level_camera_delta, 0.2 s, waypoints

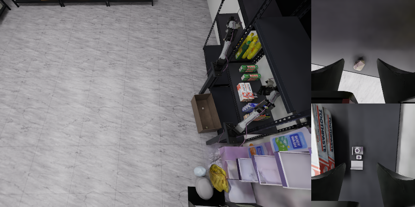R 1146 1405 748, 0 77 64, 100 0 0, 65. L 973 1406 1598, 59 80 11, 20 -1 -98, 70. Camera 1487, 0 92 40, 100 0 0

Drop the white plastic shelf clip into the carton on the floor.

R491539517497503502501 L472523498495486512501
